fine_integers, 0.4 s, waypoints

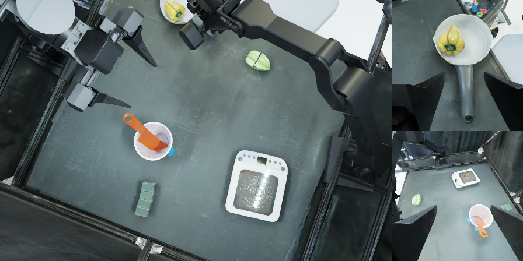R 58 -119 311, 12 76 -63, 98 -17 -2, 86. L -226 -105 51, -23 -54 -81, -92 40 -1, 62. Camera 136 25 774, -8 -3 -100, -37 93 0
5825,-11872,31125,-18596,-15503,-8668,8600,-22646,-10462,5077,14128,-21706,4653,6218

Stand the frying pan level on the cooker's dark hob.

5824,-11877,31152,-18591,-15495,-8674,8600,-22566,-10271,4843,14194,-21695,4645,6196
